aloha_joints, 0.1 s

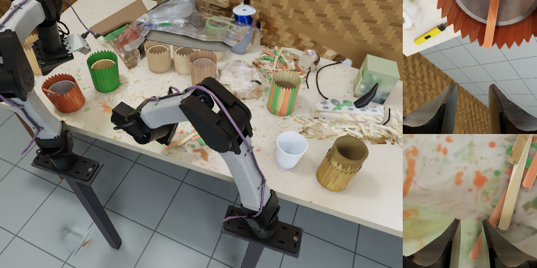R joints 77 115 76 -43 54 91, 201 42 59, 81 -11 -58, -23 -96 -14, 19. L joints 22 81 73 -72 -13 63, 209 470 187, 8 28 -96, -63 -73 -27, 28. Camera -362 -270 852, 58 21 -79, 34 -94 0
[0.384, 1.409, 1.271, -1.250, -0.229, 1.100, 0.32, 1.339, 2.014, 1.326, -0.752, 0.942, 1.582, 0.21]

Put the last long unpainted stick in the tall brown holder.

[0.384, 1.409, 1.271, -1.250, -0.229, 1.100, 0.32, 1.357, 2.135, 1.441, -1.062, 1.027, 1.891, 0.28]
